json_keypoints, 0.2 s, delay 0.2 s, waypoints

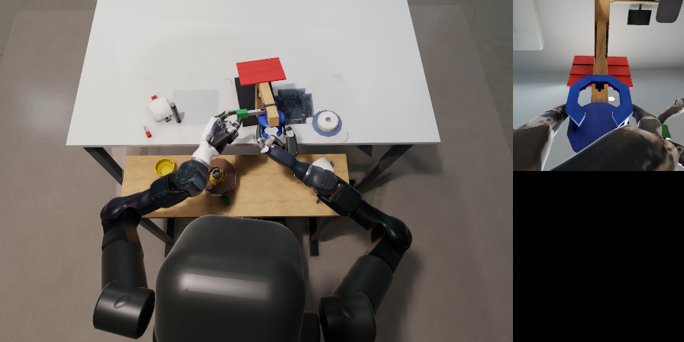R 489 -62 248, 96 20 20, -20 98 -2, 57, tips -1 78 171, 6 151 175, -6 102 117, -26 105 118, -44 107 116. L 488 22 296, 39 -80 46, 91 24 -35, 16, tips -6 85 180, -5 127 183, 9 98 122, 27 101 123, 45 104 119. Camera 12 -37 1085, 37 1 -93, 4 -100 0
{"right": {"points": [374.0, -85.8, 223.8, 496.7, -100.2, 248.8, 481.7, -24.5, 247.1], "thumb": [-0.5, 78.4, 170.5], "index": [6.2, 150.6, 175.3], "middle": [-6.4, 102.4, 117.5], "ring": [-26.0, 104.9, 117.7], "little": [-44.1, 107.3, 116.1]}, "left": {"points": [441.4, 117.8, 240.9, 504.1, 26.2, 289.9, 471.2, 17.6, 302.6], "thumb": [-6.3, 85.0, 180.1], "index": [-4.6, 126.7, 183.0], "middle": [9.4, 98.2, 121.7], "ring": [26.6, 101.1, 123.5], "little": [44.6, 104.2, 119.4]}}

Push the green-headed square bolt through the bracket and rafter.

{"right": {"points": [374.0, -85.8, 224.0, 492.3, -78.0, 248.2, 486.1, -46.7, 247.6], "thumb": [-0.5, 77.9, 170.6], "index": [6.2, 150.2, 175.2], "ring": [-26.0, 104.9, 117.6]}, "left": {"points": [442.5, 108.7, 236.3, 497.1, 16.1, 290.7, 479.0, 11.8, 297.8], "thumb": [-6.2, 84.9, 180.2], "index": [-4.6, 126.6, 183.0]}}
